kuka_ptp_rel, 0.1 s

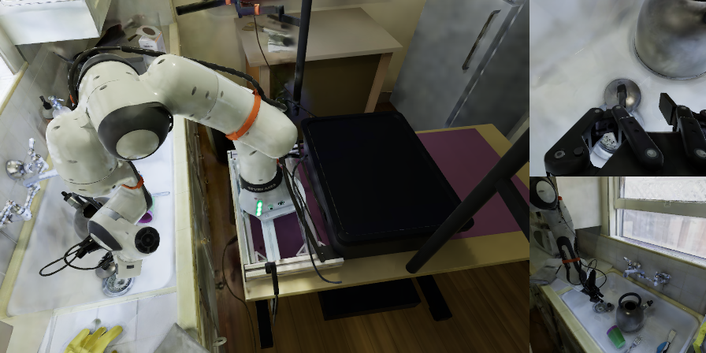R joints 29 45 -13 -126 -126 149 4, 516 54 113, 59 -36 -72, -59 -80 -8, 46. Camera 81 607 1058, -11 -64 -76, -99 17 0

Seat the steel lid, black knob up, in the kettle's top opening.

PTP_REL {A1 0.36, A2 1.05, A3 -0.02, A4 0.20, A5 -2.37, A6 -1.40, A7 -0.19}
GRIP(46.9)
